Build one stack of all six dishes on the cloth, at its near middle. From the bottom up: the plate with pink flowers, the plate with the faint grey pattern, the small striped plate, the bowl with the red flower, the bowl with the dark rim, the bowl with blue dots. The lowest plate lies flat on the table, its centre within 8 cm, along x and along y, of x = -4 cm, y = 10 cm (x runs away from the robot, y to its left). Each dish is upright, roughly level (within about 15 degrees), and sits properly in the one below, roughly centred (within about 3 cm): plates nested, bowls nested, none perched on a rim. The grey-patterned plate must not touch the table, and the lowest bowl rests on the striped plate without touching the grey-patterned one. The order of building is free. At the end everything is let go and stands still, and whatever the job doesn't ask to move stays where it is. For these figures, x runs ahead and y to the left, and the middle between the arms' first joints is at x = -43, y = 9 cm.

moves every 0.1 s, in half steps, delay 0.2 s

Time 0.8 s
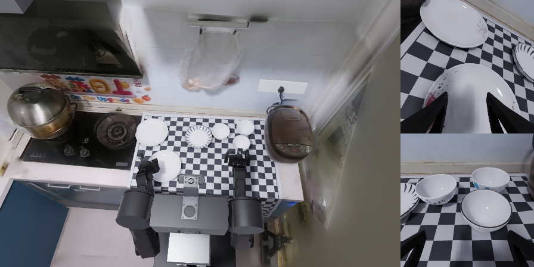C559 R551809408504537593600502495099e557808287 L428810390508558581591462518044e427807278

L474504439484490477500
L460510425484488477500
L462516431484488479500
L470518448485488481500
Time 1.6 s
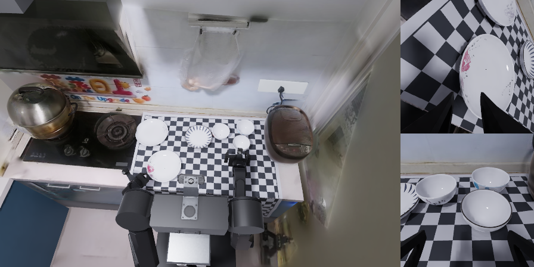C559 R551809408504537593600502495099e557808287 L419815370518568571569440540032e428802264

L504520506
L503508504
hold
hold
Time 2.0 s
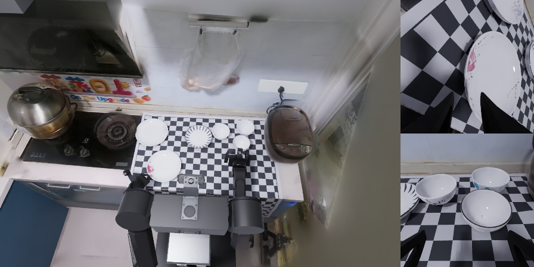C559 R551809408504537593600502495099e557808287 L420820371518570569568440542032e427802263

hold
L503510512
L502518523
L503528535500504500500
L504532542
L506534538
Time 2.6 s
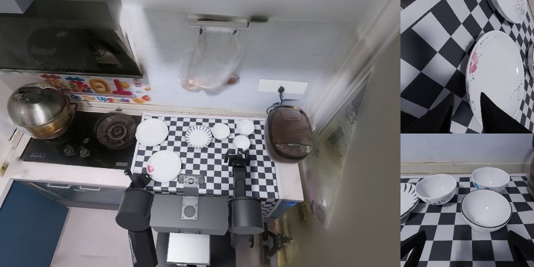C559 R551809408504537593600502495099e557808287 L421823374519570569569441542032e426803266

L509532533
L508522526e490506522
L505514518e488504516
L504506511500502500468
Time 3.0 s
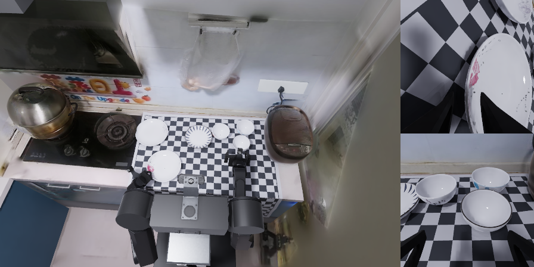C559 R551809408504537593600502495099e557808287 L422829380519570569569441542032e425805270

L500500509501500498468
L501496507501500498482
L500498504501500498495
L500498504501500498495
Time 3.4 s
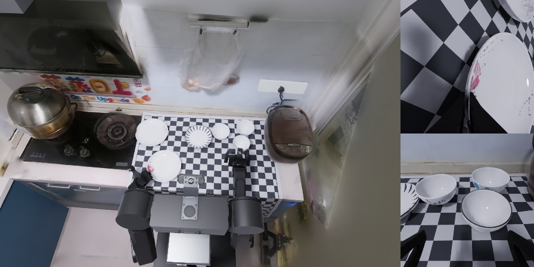C559 R551809408504537593600502495099e557808287 L422830380519570569569441541006e424805271

L500498504501500498495
L506484505500502500495
L514472507502504501495
L552452512504512502495
L588436516504520500495
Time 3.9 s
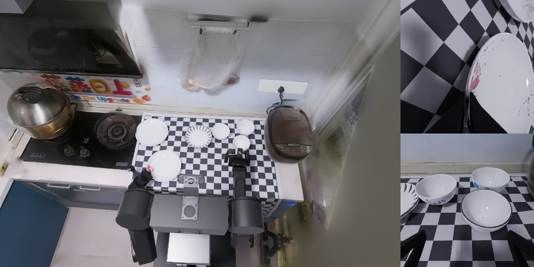C559 R551809408504537593600502495099e557808287 L422829380519571568569441542006e425805273

L633440524508532497496
L650448530512538497495
L658462527511540496496e513514551
L651472524508540497495e509512555
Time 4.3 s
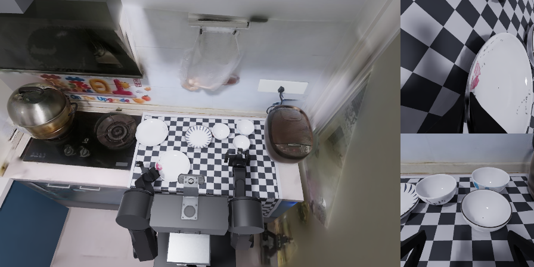C559 R551809408504537593600502495099e557808287 L442824383531573562576442530006e426807278

L624480520505532498496
L598484518505520498496
L571484514506512496496
L556482509504510495496e502504528
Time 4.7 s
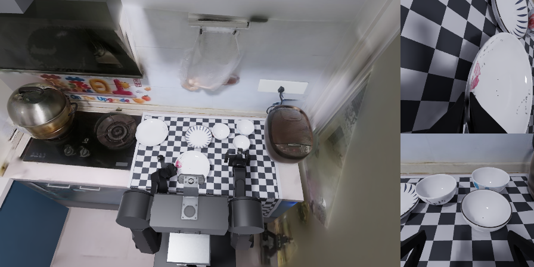C559 R551809408504537593600502495099e557808287 L465823385543572554581442513006e428809286

L527482509504504497496e495502520
L514478509507504499496
L503480508507502499496
L501482507505502498496
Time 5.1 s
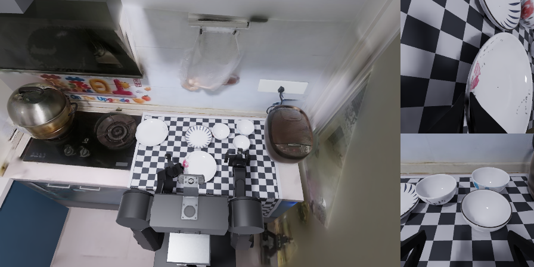C559 R551809408504537593600502495099e557808287 L472823386546572552580441510006e430809289

L502482505
L503482508
L503482508
L502484505
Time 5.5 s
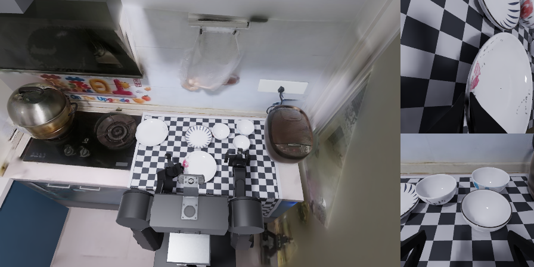C559 R551809408504537593600502495099e557808287 L472822386547571552580441509006e429809290

L501488503
L500494500
hold
hold
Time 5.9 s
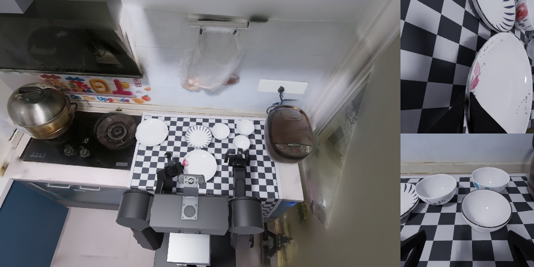C559 R551809408504537593600502495099e557808287 L472821387547570553580441508006e429809290

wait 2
L500512496496500498496
L499524493493500497496
L497540492492498498496
L493556492493498501496
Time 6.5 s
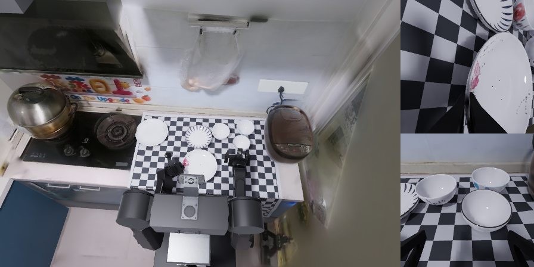C559 R551809408504537593600502495099e557808287 L473820386549569553579439507006e429809290

L494556488493498501496e479496488
L495550487491500500496e478496491
L495538482492502503496
L502528483493502501496
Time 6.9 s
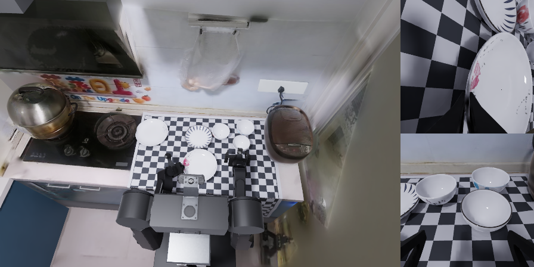C559 R551809408504537593600502495099e557808287 L472825388549569554578438508006e428809290

L505520485
L505518485
L504518487
L504518487
L504516487
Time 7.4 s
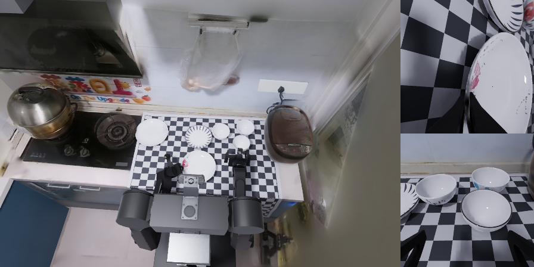C559 R551809408504537593600502495099e557808287 L471827388548570553579439509006e426809290

L504510491
L502504496
hold
hold
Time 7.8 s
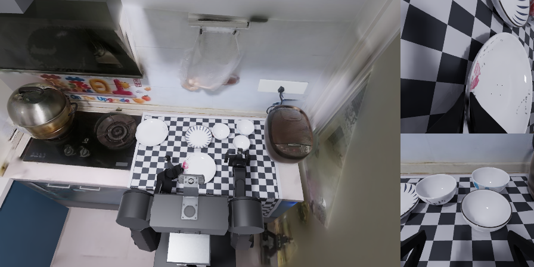C559 R551809408504537593600502495099e557808287 L472829386548571551579439510006e426809289

hold
L502500501500500500522
L502500501500500500522
L500500500500500500517
hold
L496502500
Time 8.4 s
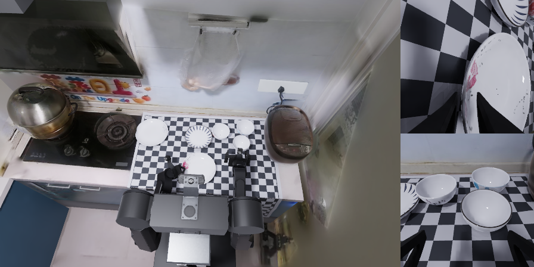C559 R551809408504537593600502495099e557808287 L472829386549570552578439509024e426809289

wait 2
L486496491
L477488484
L454478480500496500500
L431478478499492502500
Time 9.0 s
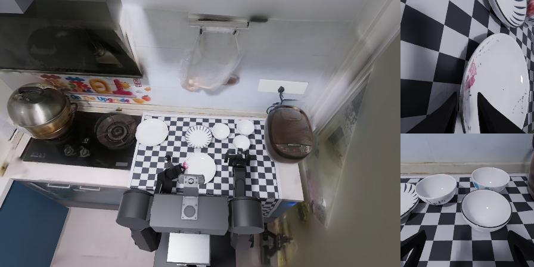C559 R551809408504537593600502495099e557808287 L472827385550569552578438508025e425809288

L404480511503478504500
L391484541504468502500
L380486564503460499505
L370482577504456500505
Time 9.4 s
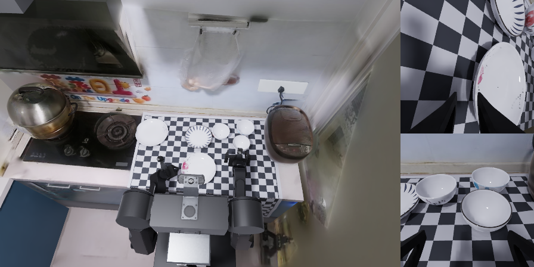C559 R551809408504537593600502495099e557808287 L458824385544570557576438518025e422808286

L364480585506454501505
L365486577503454499500
L368490576501456498500
L370488577503456499500
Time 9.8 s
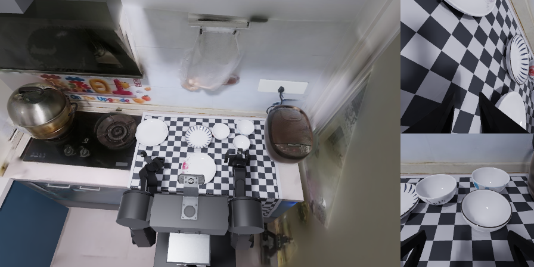C559 R551809408504537593600502495099e557808287 L434820400525567570567436538030e421808294

L371488575503460499500
L374492573501462498500
L401508568501472498500
L429520565499482497500
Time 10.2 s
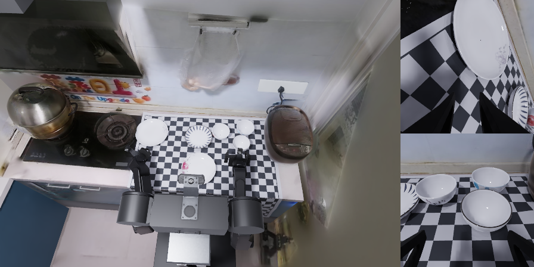C559 R551809408504537593600502495099e557808287 L411817414506565576554434553030e420808306

L464534543495492497500
L477530529
L488518512
L488508506
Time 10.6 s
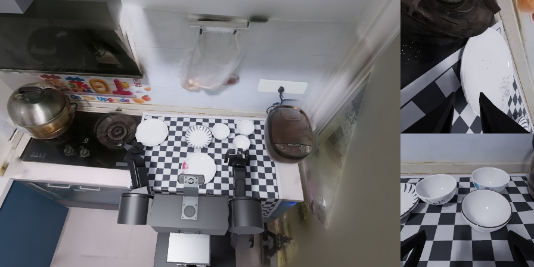C559 R551809408504537593600502495099e557808287 L404820423501565576550434556030e419807315

L488500503
L489498504
L488498503
L489498504
L492500503
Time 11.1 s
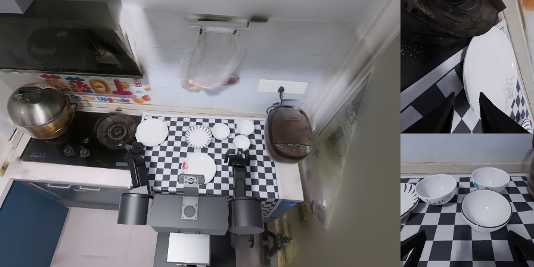C559 R551809408504537593600502495099e557808287 L403821424501566575549434557030e419806316

hold
hold
hold
hold
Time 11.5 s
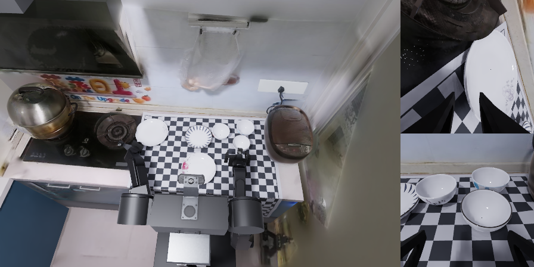C559 R551809408504537593600502495099e557808287 L402821424500566575549434557030e418806317

L497506510
L495514520
L492526531
L490532535501500498500
L494536531
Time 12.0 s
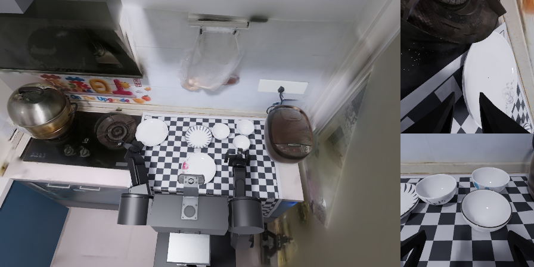C559 R551809408504537593600502495099e557808287 L401823428500565576549434556030e418806319

L495536524
L500526518
L500516513
L499508506499500502470
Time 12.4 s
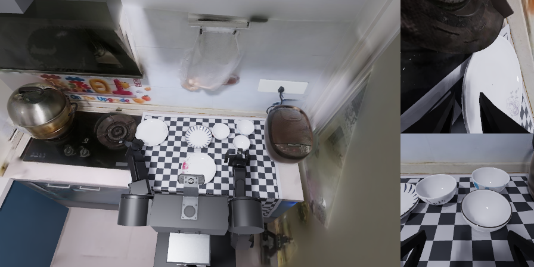C559 R551809408504537593600502495099e557808287 L401828434501565576549433556030e418804323

L499504502499500502470
L500502500499500502483
L500498500500502500495
L502498501500502500495
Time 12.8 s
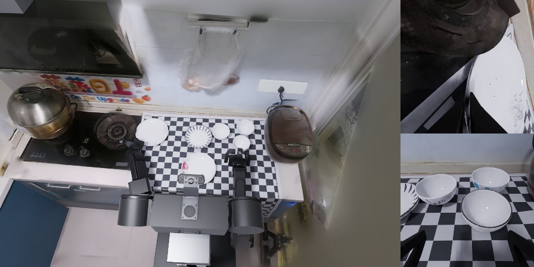C559 R551809408504537593600502495099e557808287 L400829434500565576549433557006e418804324

L500498500499500502495
L513494491
L525492481
L541470471502504501495
L559448466504508500495
L573426468508512502495
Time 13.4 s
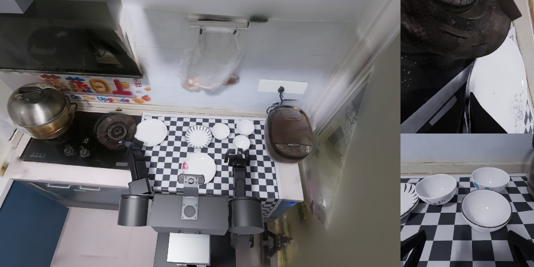C559 R551809408504537593600502495099e557808287 L400829431499567574547435560006e418805322

L574412471508512502495
L597418456511526501495
L620434436513538502495
L637464413507542499495
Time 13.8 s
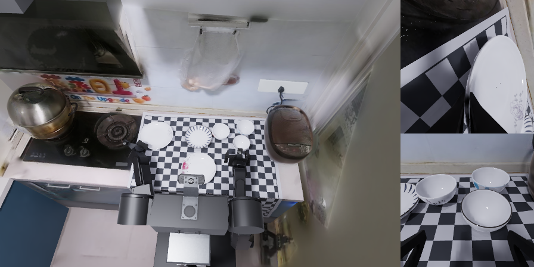C559 R551809408504537593600502495099e557808287 L413818424505567574553435555006e421807315

L640484408503542499495
L637480413505542498495
L636474415507542499495
L636476415508540497495
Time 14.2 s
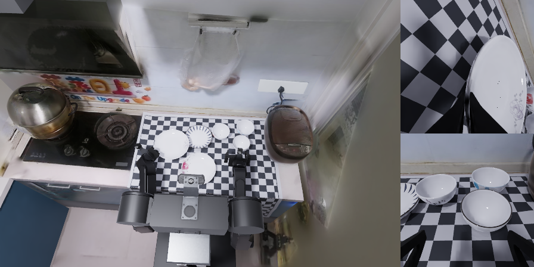C559 R551809408504537593600502495099e557808287 L438817407527568568566435538006e423809302

L637480413506538496495
L620484422504530495495
L601482433504524495495
L570480456504516497495
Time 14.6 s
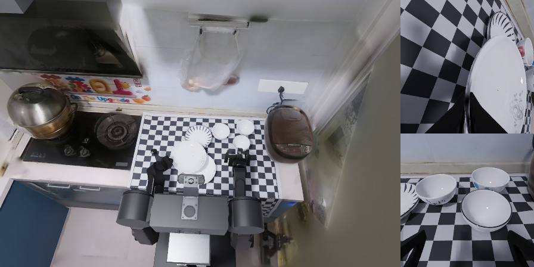C559 R551809408504537593600502495099e557808287 L458816393542567562573435521006e425809294

L550478471504510495495
L529478485504504495495
L519480489504502495495e500500496
L515484492e497500496
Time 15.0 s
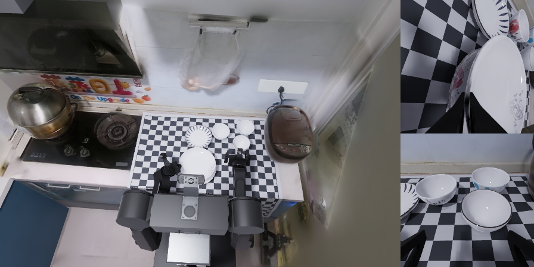C559 R551809408504537593600502495099e557808287 L469815386548566558575435513006e427809289

L513484491
L511486492
L510486494
L510488494
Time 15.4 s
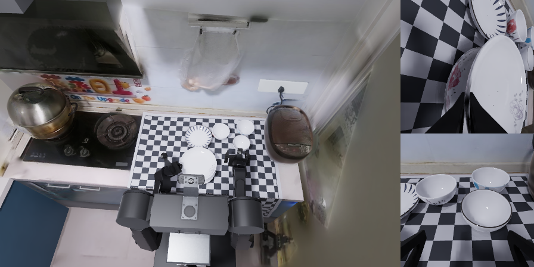C559 R551809408504537593600502495099e557808287 L470815386548566558574434513006e427809289

L506494496
L504496497
hold
hold
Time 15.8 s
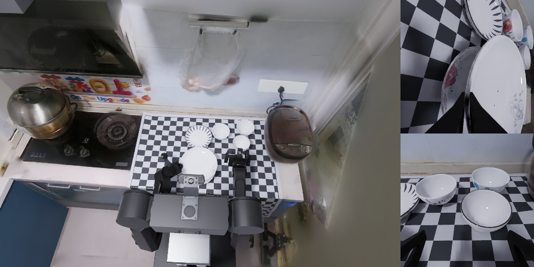C559 R551809408504537593600502495099e557808287 L471814386549565558574434512006e427809289

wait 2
L495514496497500501495
L489526490495500502495
L489542490495500502495
L488554497
L489552499494498504495
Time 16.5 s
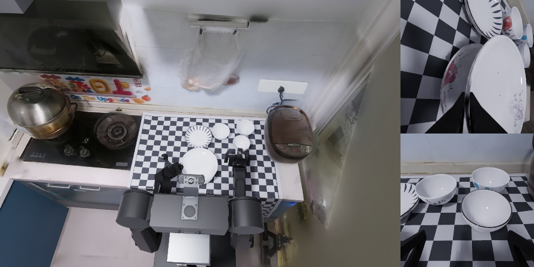C559 R551809408504537593600502495099e557808287 L472815384550564558573433511006e427809287

L487542500494498504495
L488524503
L488514503
L489510504
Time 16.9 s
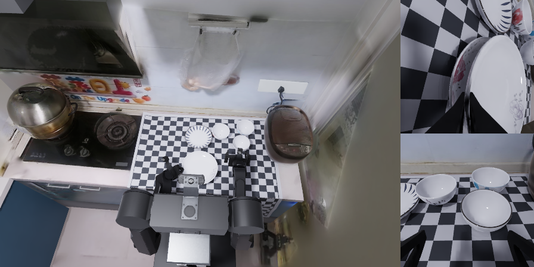C559 R551809408504537593600502495099e557808287 L472822383550566556574434512006e426808285

L489510504
L489510504
L489510504
L492508503
L495504502
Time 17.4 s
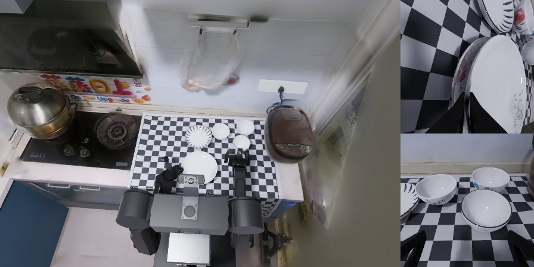C559 R551809408504537593600502495099e557808287 L471822384550567556574434513006e426808285

hold
hold
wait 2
L500500500500498500521
L500500500500500500521
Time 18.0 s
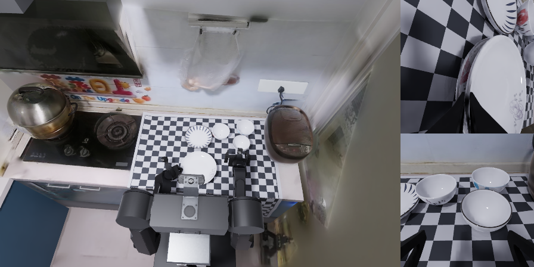C559 R551809408504537593600502495099e557808287 L470823384549567556574434513006e426808285

L500500500500500500517
hold
hold
hold
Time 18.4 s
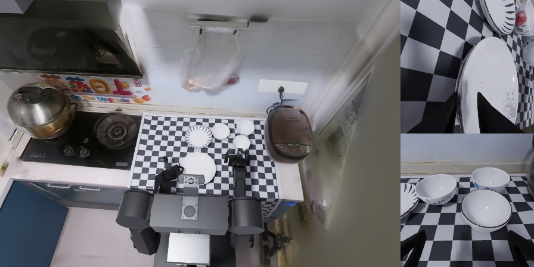C559 R551809408504537593600502495099e557808287 L470822384549566556574434513025e425808285

hold
L490500493
L478498485
L461494479
L452496475
L467496504500496504500
L486494533500494504500
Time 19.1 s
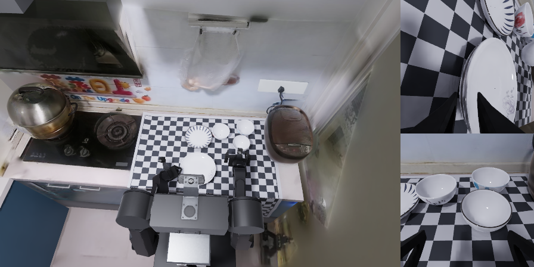C559 R551809408504537593600502495099e557808287 L465821382549566557574434513025e423808284

L506490576500492504505
L518484615502492505505
L532482633503492504506
L535490630499490506500
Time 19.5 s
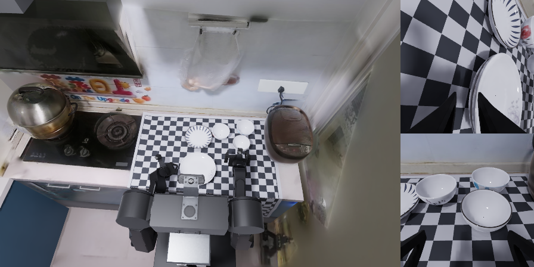C559 R551809408504537593600502495099e557808287 L461820390543568559575437518027e423808291

L532498627497490505500
L536498624498494504500
L533516598497498505500
L532532576496500505500e511480574
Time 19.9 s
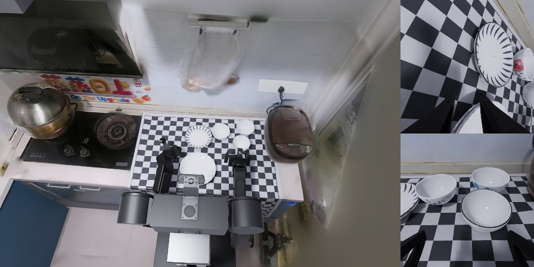C559 R551809408504537593600502495099e557808287 L466815419536568564576439523031e430808317

L527540540493500501500e502486543
L522538519495504502500
L511518510
L506510505
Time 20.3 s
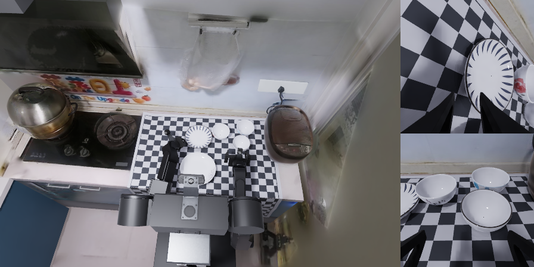C559 R551809408504537593600502495099e557808287 L470819429534569564576440524031e433805328

L506500505
L506498505
L507500503
L507500503
L505500503
hold
